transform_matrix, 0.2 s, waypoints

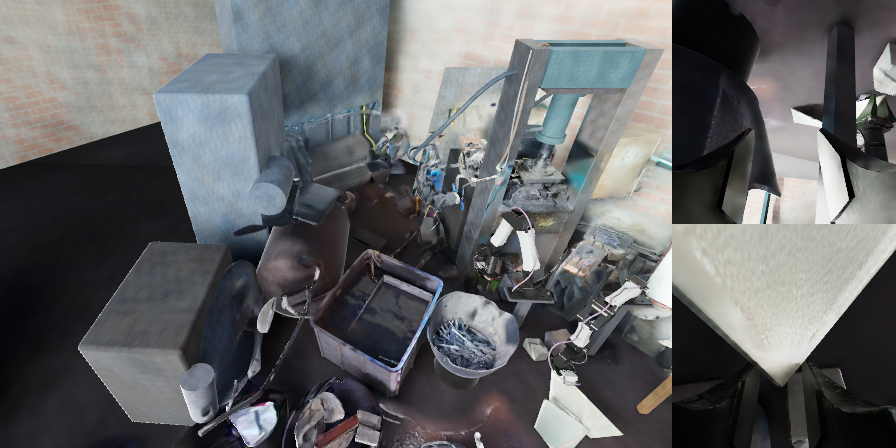R -137 14 50, -8 2 -100, 2 100 2, 33. L 134 356 332, -27 8 -96, 29 -94 -16, 52. Camera -1257 1092 1836, 78 5 -62, 6 -100 0
right matrix: -0.997 0.017 -0.075 -0.137 0.016 1.000 0.022 0.014 0.076 0.020 -0.997 0.050; gripper: 0.033
left matrix: 0.919 0.291 -0.267 0.134 0.322 -0.943 0.079 0.356 -0.229 -0.158 -0.961 0.332; gripper: 0.052

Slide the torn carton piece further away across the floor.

right matrix: -0.995 0.027 -0.093 -0.140 0.024 0.999 0.035 0.016 0.094 0.033 -0.995 0.050; gripper: 0.000
left matrix: 0.919 0.291 -0.267 0.134 0.322 -0.944 0.078 0.356 -0.230 -0.158 -0.960 0.332; gripper: 0.053
